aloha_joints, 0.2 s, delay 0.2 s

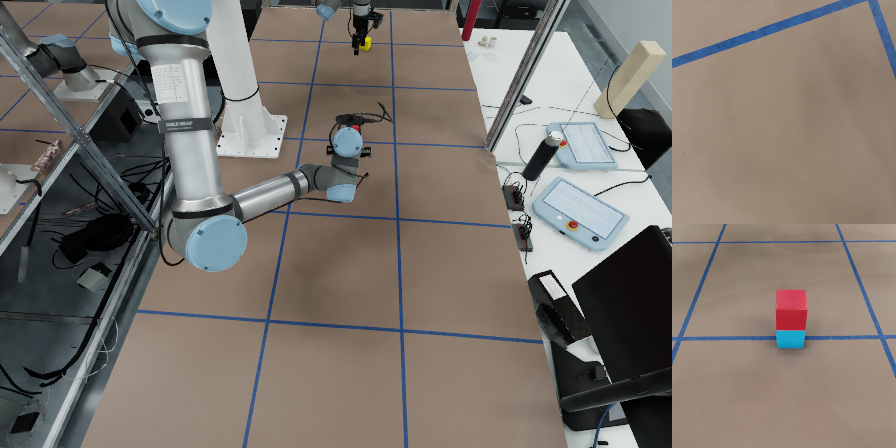R joints 45 -82 98 -24 134 -5, 412 -254 167, 1 65 -76, 100 -1 0, 87. L joints -54 -86 -106 -111 -124 -28, 429 544 99, 0 0 -100, -33 -94 0, 88. Camera 431 -1132 1012, -4 57 -82, 100 7 -1
[-0.939, -1.506, -1.847, -1.933, -2.172, -0.489, 1.00, 0.794, -1.430, 1.718, -0.421, 2.343, -0.090, 1.00]

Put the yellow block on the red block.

[-1.144, -1.415, -1.633, -2.098, -2.273, -0.178, 1.00, 0.794, -1.430, 1.718, -0.421, 2.343, -0.090, 1.00]
